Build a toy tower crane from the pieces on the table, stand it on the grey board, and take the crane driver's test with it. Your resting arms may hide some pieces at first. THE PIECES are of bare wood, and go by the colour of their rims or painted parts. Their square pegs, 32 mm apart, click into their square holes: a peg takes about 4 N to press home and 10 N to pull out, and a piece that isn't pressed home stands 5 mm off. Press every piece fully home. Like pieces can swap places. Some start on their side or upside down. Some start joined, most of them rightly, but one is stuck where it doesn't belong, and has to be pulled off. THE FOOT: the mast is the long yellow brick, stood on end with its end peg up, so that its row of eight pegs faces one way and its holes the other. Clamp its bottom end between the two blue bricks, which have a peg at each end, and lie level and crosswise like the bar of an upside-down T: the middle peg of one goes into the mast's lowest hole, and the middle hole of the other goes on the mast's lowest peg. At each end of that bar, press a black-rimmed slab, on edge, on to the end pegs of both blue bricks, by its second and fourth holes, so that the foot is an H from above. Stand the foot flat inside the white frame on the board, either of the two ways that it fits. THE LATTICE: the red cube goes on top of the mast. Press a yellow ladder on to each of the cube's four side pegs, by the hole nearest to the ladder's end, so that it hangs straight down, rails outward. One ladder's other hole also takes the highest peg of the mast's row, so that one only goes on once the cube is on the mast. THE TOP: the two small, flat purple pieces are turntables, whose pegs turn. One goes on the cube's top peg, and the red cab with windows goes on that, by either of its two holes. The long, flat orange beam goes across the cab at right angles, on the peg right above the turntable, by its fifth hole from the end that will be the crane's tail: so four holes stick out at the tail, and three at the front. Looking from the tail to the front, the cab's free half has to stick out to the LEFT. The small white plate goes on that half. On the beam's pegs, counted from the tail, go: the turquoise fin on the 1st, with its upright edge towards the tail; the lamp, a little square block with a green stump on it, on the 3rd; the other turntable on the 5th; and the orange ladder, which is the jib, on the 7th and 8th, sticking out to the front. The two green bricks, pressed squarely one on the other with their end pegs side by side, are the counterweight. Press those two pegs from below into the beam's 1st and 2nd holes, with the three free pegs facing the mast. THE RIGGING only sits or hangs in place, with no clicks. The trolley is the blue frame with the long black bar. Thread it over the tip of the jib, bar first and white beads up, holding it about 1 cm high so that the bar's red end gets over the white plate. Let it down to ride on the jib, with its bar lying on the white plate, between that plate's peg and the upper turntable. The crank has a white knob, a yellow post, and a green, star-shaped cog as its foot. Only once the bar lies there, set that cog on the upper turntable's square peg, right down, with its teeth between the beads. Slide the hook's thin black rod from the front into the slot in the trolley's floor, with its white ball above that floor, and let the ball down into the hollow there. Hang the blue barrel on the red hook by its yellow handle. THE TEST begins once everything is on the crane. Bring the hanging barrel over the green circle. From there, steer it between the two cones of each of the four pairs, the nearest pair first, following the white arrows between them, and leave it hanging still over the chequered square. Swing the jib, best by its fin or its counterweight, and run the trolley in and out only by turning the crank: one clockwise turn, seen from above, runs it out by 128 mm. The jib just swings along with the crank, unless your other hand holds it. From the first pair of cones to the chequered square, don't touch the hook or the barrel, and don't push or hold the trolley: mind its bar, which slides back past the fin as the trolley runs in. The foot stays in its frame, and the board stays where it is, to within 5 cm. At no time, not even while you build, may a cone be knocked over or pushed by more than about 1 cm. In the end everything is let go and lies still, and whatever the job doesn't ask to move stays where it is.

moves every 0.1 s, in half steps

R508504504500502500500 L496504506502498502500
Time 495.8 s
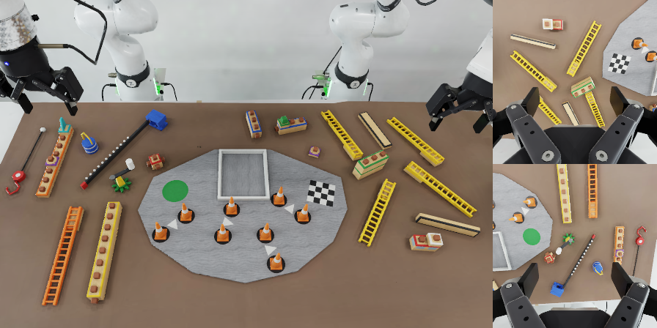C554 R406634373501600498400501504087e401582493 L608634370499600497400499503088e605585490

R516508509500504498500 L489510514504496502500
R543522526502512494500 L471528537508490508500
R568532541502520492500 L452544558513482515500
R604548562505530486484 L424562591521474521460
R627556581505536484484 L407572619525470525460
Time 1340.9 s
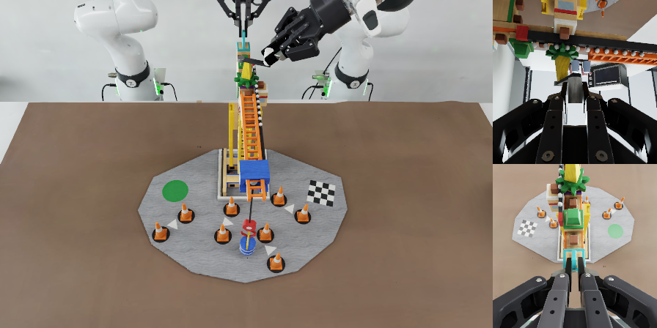C554 R501626434503584446400501496010e404587543 L512612398423561481524500403019e596581526

L500500500502500500493
R504502500
R504502500
hold
hold
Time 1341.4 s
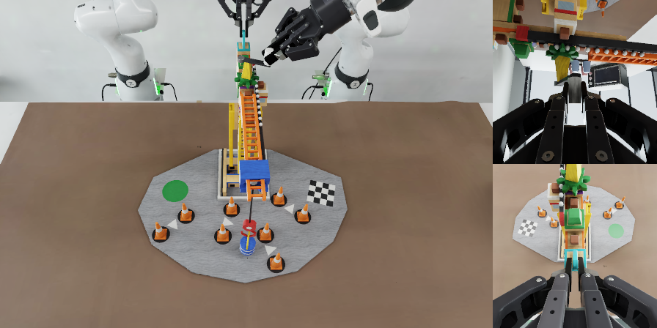C554 R502626434503584446400501496010e405587543 L512612398423561481524500403017e596581526

hold
hold
hold
L498500498500500500490
hold
hold
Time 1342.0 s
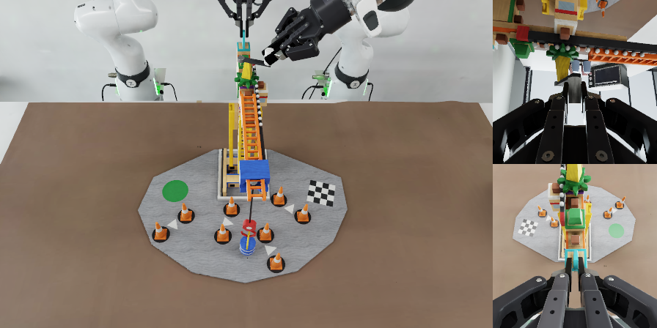C554 R502626434503584446400501496010e404587543 L512612398423561481524500403017e596581526

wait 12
R498500500
R496500500500498500500
R494500500 L498500496
R492500500500494500500 L498500494
R488500498498492500500 L496500494
R484500497498490498500 L496500492
R480502497498488498500 L498500494
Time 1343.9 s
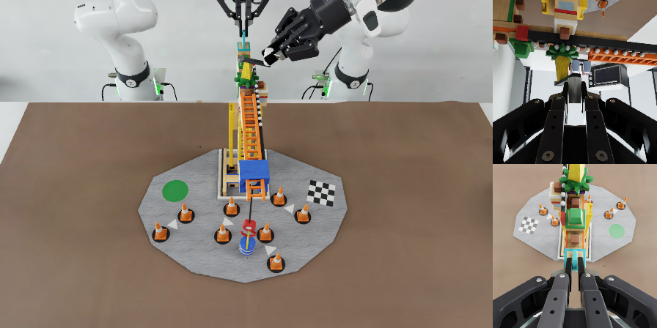C554 R501626434505585447400500492010e403587542 L512612398423561481524500403017e596581525

R476504497498486498500 L498500496
R472502495496484498500 L500500500
R468502495494482498500 L500500502
R464502497494480498500 L502500504
R460502496494478498500 L502500506
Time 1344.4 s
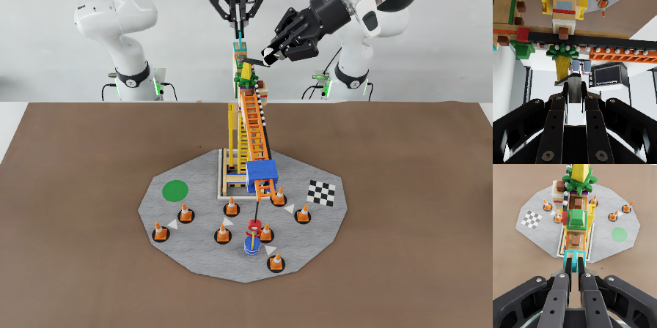C554 R499626433510586449402500480010e399587542 L512612398423561482524500403017e596581525

R458500496494478496500 L504500510
R458500494492478496500 L504502512
R458500494492476496500 L503502514
R458502494494476496500 L505502516
R460502494494476496500 L505502518
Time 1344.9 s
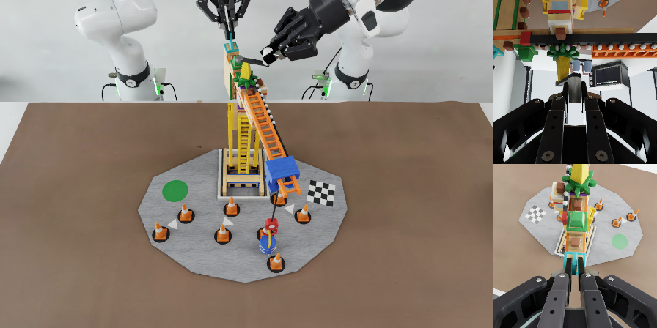C554 R493626431518585451406501466010e392588544 L512612398423561482523500403017e596581525

R462502495494478496500 L507502520
R466502495494478496500 L507502522
R468502495494480498500 L507502524
R470502495494482498500 L507502526
R472502495494484496500 L507502526
